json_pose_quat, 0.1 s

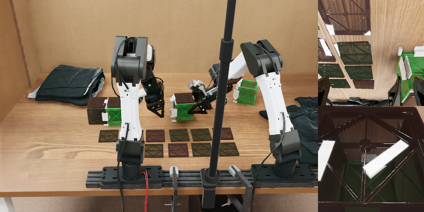R 389 29 42, -5 84 -54, 100 6 1, 78. L 286 148 105, -1 -37 -93, 100 0 -2, 91. Camera -862 171 862, 84 -1 -54, -1 -100 0
{"right": {"position": [0.389, 0.029, 0.042], "rotation": [0.349, -0.599, -0.641, -0.330], "gripper": 0.078}, "left": {"position": [0.286, 0.148, 0.105], "rotation": [0.128, 0.693, 0.695, -0.139], "gripper": 0.091}}

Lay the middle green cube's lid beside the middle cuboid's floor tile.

{"right": {"rotation": [0.348, -0.599, -0.641, -0.330], "gripper": 0.067}, "left": {"position": [0.326, 0.116, 0.130], "rotation": [0.174, 0.679, 0.695, -0.158], "gripper": 0.092}}
